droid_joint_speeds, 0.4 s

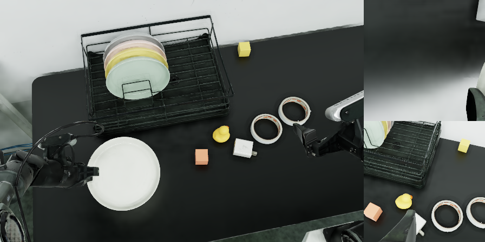R joints 11 39 -34 2 37 -4, 231 -250 335, 76 17 -63, 23 -97 2, 100. L joints 9 103 -42 -40 36 48, 289 258 117, 12 -35 -93, -19 -93 33, 4. Camera 21 78 934, 40 -9 -91, -23 -97 0

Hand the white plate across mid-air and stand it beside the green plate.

[0.25, 0.63, -0.55, 0.07, 0.17, -0.10, 0.00, -0.42, -0.32, 0.04, -0.13, -0.23, -0.31, 1.00]
